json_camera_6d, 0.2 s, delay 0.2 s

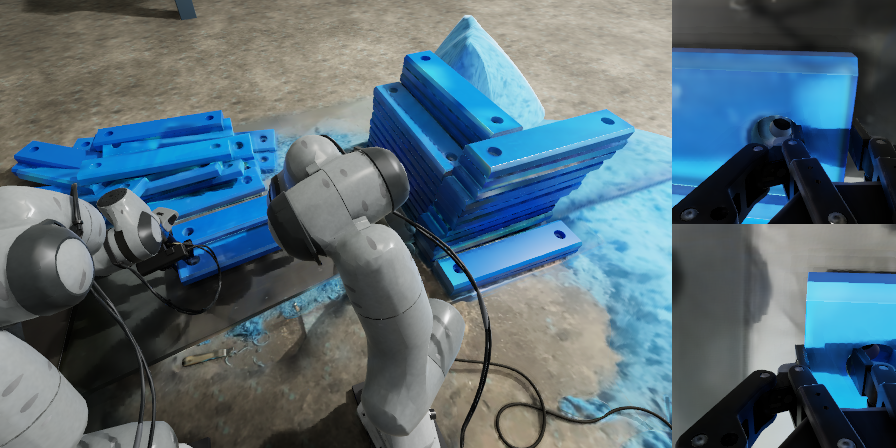R -66 -31 1168, 2 45 89, -89 41 -18, 34. L -479 132 1045, 10 57 81, -89 42 -18, 35. Camera 944, 0 -62 -78
{"right": {"position": [-0.066, -0.031, 1.168], "rotation": [0.447, 0.793, -0.415, -0.894, 0.408, -0.184], "gripper": 0.034}, "left": {"position": [-0.479, 0.132, 1.045], "rotation": [0.450, 0.702, -0.552, -0.887, 0.424, -0.184], "gripper": 0.035}}

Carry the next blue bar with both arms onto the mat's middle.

{"right": {"position": [-0.068, -0.027, 1.175], "rotation": [0.446, 0.795, -0.412, -0.895, 0.404, -0.190], "gripper": 0.000}, "left": {"position": [-0.478, 0.141, 1.053], "rotation": [0.450, 0.694, -0.562, -0.886, 0.425, -0.184], "gripper": 0.000}}
